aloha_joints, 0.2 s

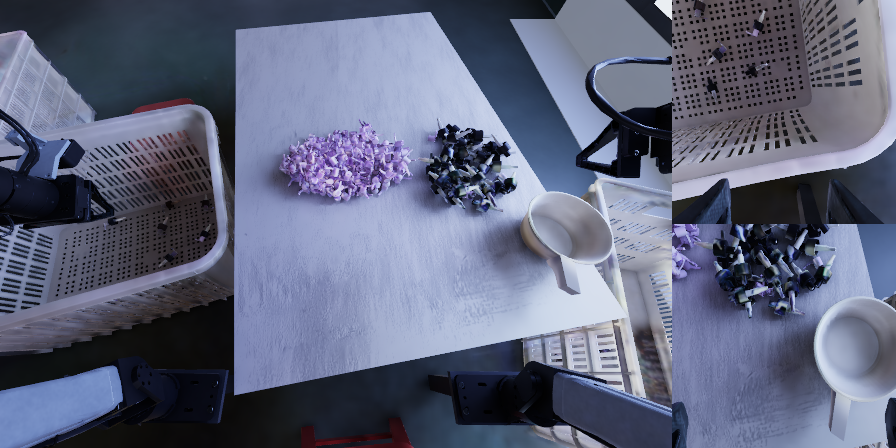R joints -12 77 99 -83 -6 -11, 279 -355 318, 49 -1 -87, -1 -100 0, 98. L joints 27 83 71 -62 6 18, 284 431 169, 31 3 -95, 14 -99 1, 47. Camera 52 4 572, 46 0 -89, 1 -100 0
[0.464, 1.442, 1.247, -1.081, 0.109, 0.309, 0.48, -0.216, 1.346, 1.727, -1.454, -0.098, -0.185, 1.00]

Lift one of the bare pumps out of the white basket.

[0.552, 1.608, 1.150, -0.802, 0.118, 0.361, 0.47, -0.216, 1.346, 1.727, -1.454, -0.098, -0.185, 1.00]
